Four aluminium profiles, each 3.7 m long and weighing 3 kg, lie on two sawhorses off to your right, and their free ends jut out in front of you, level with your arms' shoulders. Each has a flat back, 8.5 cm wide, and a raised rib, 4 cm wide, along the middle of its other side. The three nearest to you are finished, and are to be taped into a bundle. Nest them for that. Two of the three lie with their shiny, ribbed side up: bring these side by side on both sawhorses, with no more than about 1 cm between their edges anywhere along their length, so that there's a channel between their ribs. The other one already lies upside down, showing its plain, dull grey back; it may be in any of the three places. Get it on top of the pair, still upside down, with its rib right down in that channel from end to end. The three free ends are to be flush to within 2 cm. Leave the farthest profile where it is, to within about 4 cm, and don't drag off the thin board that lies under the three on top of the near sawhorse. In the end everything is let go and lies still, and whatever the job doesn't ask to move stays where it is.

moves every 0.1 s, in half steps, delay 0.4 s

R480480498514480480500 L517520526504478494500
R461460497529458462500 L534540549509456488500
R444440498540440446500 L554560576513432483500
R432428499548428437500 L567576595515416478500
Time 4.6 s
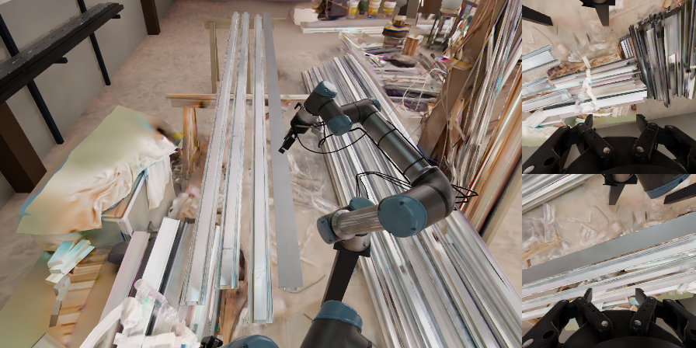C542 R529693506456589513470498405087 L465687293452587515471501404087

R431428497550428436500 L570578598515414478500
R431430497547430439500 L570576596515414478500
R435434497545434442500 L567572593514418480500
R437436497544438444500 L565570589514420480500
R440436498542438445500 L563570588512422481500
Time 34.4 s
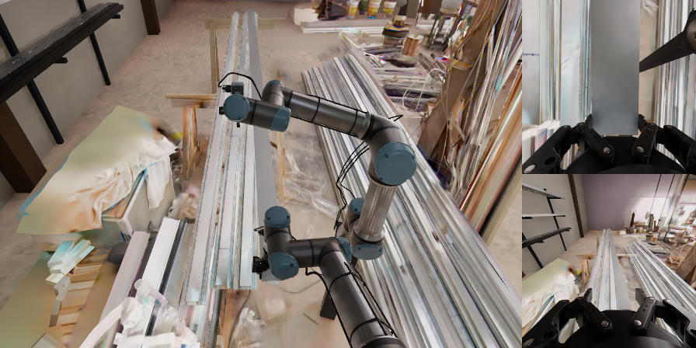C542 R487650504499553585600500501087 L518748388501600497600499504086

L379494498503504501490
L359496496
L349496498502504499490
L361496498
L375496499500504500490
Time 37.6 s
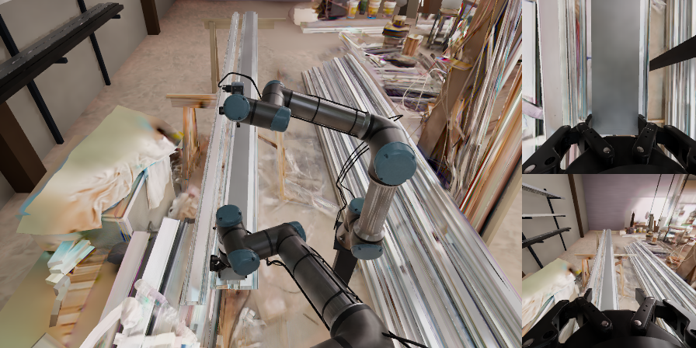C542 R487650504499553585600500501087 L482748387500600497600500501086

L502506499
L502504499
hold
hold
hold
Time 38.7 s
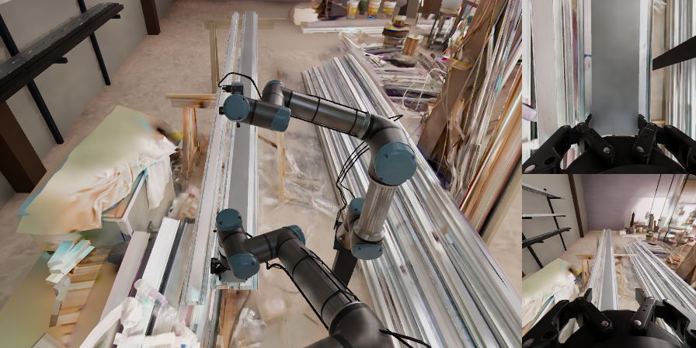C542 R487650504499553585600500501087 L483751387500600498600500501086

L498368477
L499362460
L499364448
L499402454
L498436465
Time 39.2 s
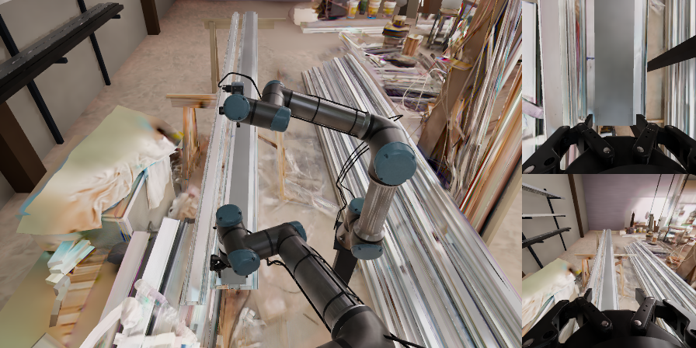C542 R487650504499553585600500501087 L483744387501600498600500501088

L499466479
L499484490
L498492494
L499496496
hold
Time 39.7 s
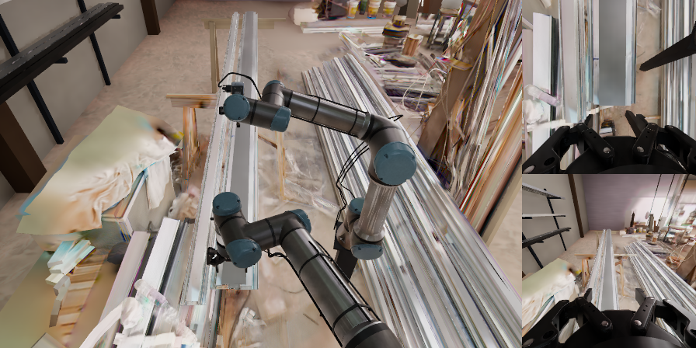C542 R487650504499553585600500501087 L483727381501600498600499501088

hold
hold
hold
hold
hold
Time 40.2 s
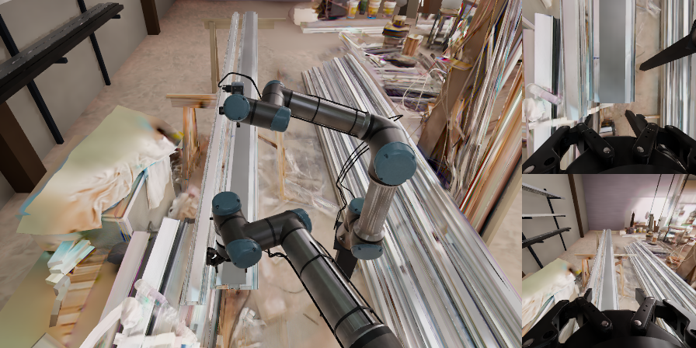C542 R487650504499553585600500501087 L483726380501600498600499501088

hold
hold
hold
hold
hold
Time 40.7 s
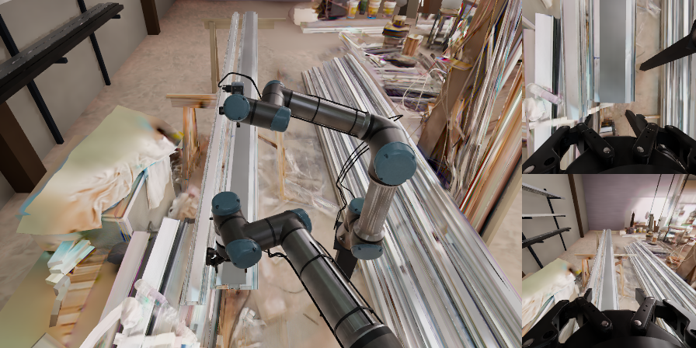C542 R487650504499553585600500501087 L483726380500600498600500501088

hold
hold
hold
hold
hold
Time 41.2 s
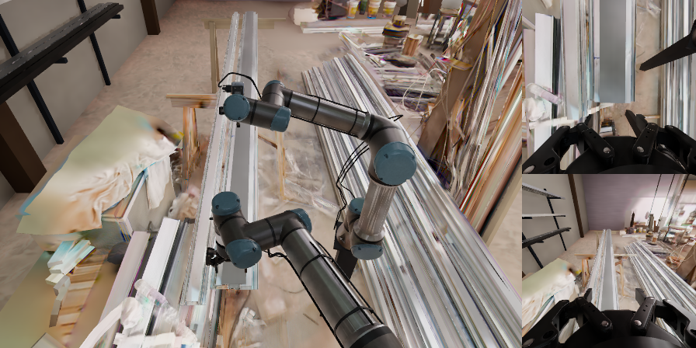C542 R487650504499553585600500501087 L483726380500600498600500501088

done
